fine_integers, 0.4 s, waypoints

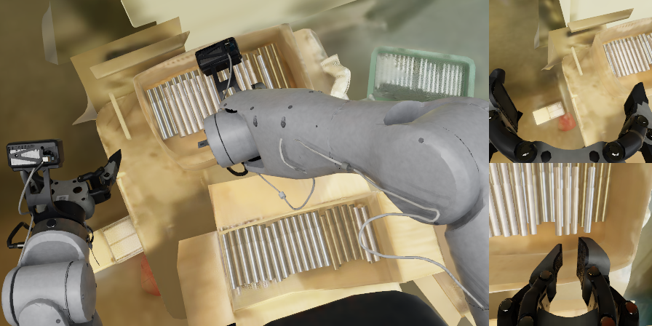R 502 -61 124, 40 -15 -90, 9 -97 21, 17. L 457 233 245, 81 -15 -56, -16 -99 2, 121. Camera 227 28 1170, 16 -4 -99, -26 -97 0
50215,-6139,12448,28892,1901,5952,1654,45714,23347,24454,26866,-1998,14173,12060

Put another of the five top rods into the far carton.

35217,-11879,12463,27672,1512,5321,1544,45714,23347,24454,26866,-1998,14173,12060
